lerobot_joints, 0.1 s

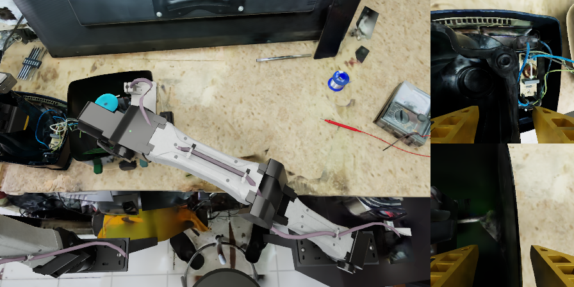R joints 64 151 155 -78 34 58, 318 138 124, 60 -2 -80, 1 -100 3, 49. L joints 33 107 92 -74 15 47, 319 477 132, 15 -19 -97, -26 -96 15, 50. Camera 56 1 735, 31 -2 -95, -2 -100 1
{"right_j1.pos": 64.5, "right_j2.pos": 150.5, "right_j3.pos": 155.3, "right_j4.pos": -78.2, "right_j5.pos": 33.6, "right_j6.pos": 58.4, "right_grip.pos": 53, "left_j1.pos": 32.8, "left_j2.pos": 106.6, "left_j3.pos": 91.7, "left_j4.pos": -73.9, "left_j5.pos": 14.8, "left_j6.pos": 47.0, "left_grip.pos": 53}

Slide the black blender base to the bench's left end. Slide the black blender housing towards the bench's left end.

{"right_j1.pos": 66.1, "right_j2.pos": 148.6, "right_j3.pos": 157.6, "right_j4.pos": -82.6, "right_j5.pos": 34.6, "right_j6.pos": 60.6, "right_grip.pos": 53, "left_j1.pos": 33.9, "left_j2.pos": 105.5, "left_j3.pos": 94.6, "left_j4.pos": -77.1, "left_j5.pos": 17.7, "left_j6.pos": 48.2, "left_grip.pos": 54}
